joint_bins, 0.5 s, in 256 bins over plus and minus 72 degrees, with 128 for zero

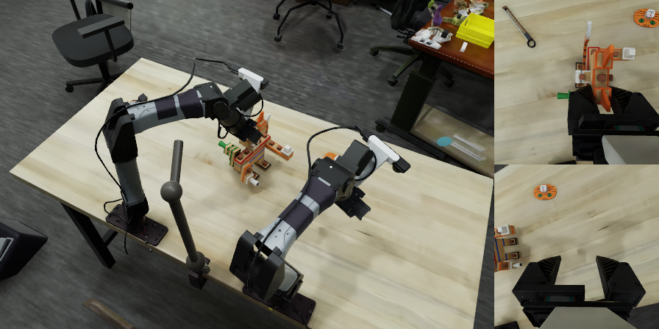R joints -15 62 69 -67 -4 9, 258 -303 209, 50 -6 -86, -35 -93 -14, 77. L joints -37 94 90 -57 -12 -21, 356 34 188, 49 -11 -86, -22 -98 0, 31. Camera -382 -345 1064, 56 29 -78, 47 -88 0

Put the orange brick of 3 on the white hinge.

128 128 128 128 128 128 212 128 130 127 129 128 128 0
